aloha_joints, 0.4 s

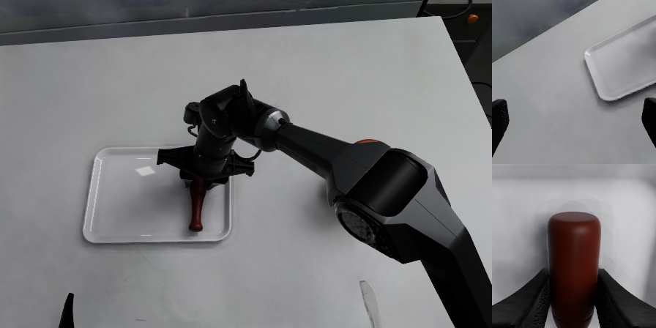R joints 45 138 -110 14 57 39, 377 58 23, 1 28 -96, -14 -95 -28, 31. L joints 1 0 -2 4 25 22, 174 290 157, 94 -13 -32, -26 -86 -43, 100. Camera 17 23 745, 47 -7 -88, -14 -99 0
[0.022, -0.003, -0.030, 0.074, 0.432, 0.390, 1.00, 0.786, 2.407, -1.919, 0.249, 1.000, 0.675, 0.31]

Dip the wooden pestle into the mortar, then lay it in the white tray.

[0.022, -0.003, -0.030, 0.074, 0.432, 0.390, 1.00, 0.786, 2.402, -1.916, 0.244, 0.992, 0.670, 0.00]
